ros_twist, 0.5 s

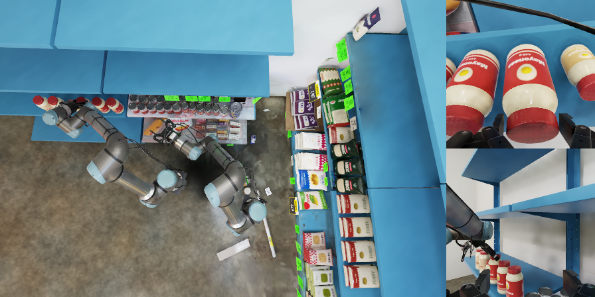R 272 463 276, 28 96 0, 96 -28 0, 88. L 280 1018 147, 63 16 -76, -24 97 0, 70. Camera -18 -3 1656, 21 2 -98, 33 -94 5

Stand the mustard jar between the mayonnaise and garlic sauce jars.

right_twist: {linear: {x: 0.000, y: 0.000, z: 0.000}, angular: {x: 0.00, y: 0.00, z: 0.00}}
right_gripper: {position: 0.087}
left_twist: {linear: {x: 0.004, y: 0.002, z: -0.018}, angular: {x: 0.00, y: 0.00, z: 0.00}}
left_gripper: {position: 0.030}
